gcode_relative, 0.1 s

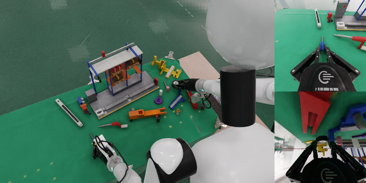R 567 -235 16, 70 12 -70, -17 99 1, 44. L 410 339 15, 80 17 -58, 20 -98 -1, 16. Camera -133 351 1196, 52 -24 -82, -42 -91 0

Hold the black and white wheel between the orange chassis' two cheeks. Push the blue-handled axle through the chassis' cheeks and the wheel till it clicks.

T1 G91 G1 X0.3 Y-0.1 Z-0.3 A0.0 B0.0 C0.0 S0.0
T2 G91 G1 X-0.4 Y0.4 Z-0.3 A0.2 B0.0 C0.0 S0.0
